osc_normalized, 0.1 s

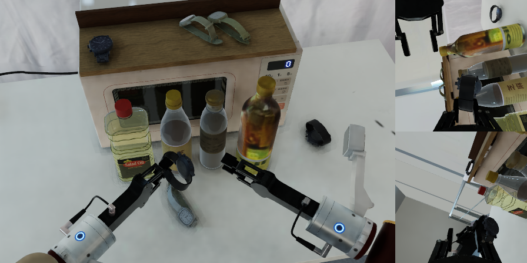R 455 -26 265, 67 74 9, 30 -16 -94, 38. L 503 77 211, 65 -76 -3, 12 14 -98, 22. Camera 110 90 833, 59 -11 -80, -18 -98 0

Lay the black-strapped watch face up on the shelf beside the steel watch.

[-0.006, 0.012, -0.014, 0.011, 0.006, -0.006, -0.09, 0.007, -0.007, 0.044, -0.098, -0.049, 0.005, 1.00]
